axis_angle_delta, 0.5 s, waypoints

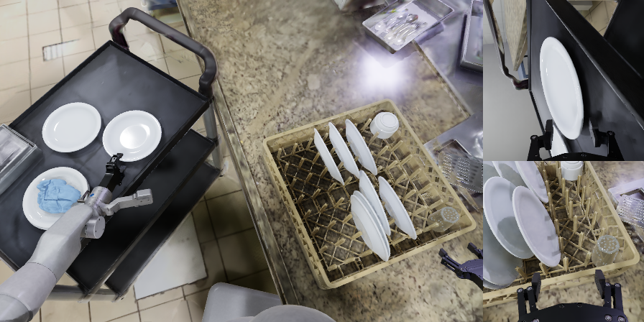R 357 -425 216, 75 33 -58, 39 -92 -1, 71. L 446 556 90, 90 11 -42, -41 -6 -91, 48. Camera 121 80 1026, 41 9 -91, 22 -98 0

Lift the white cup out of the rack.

left position: 0.3 -0.2 0.5; rotation: -0.25 -0.95 -0.19 0.9; gripper: 4.8
